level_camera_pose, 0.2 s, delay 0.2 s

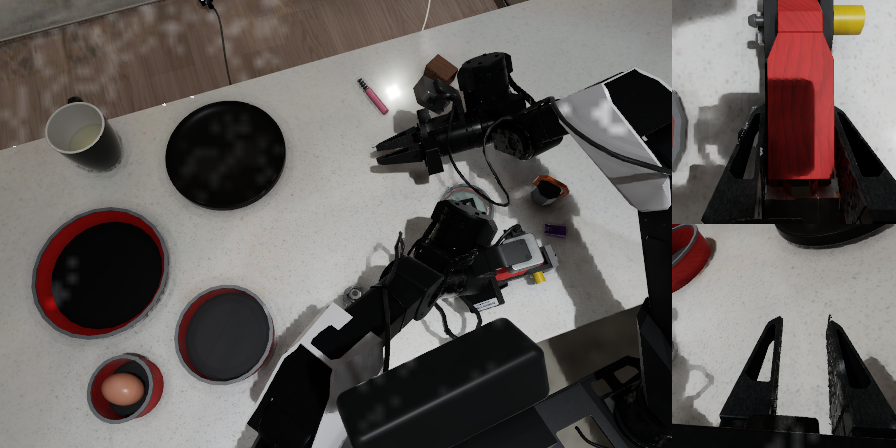R 77 649 334, -94 31 -14, -1 40 92, 25. L 247 693 155, 70 69 18, 26 0 -97, 34. Camera 718, 0 95 32, 100 0 0
R519662334406531486499540592025 L562673289570569518526500403034

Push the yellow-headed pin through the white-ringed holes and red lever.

R519662334406531486499540592024 L562674289570569518525500403056
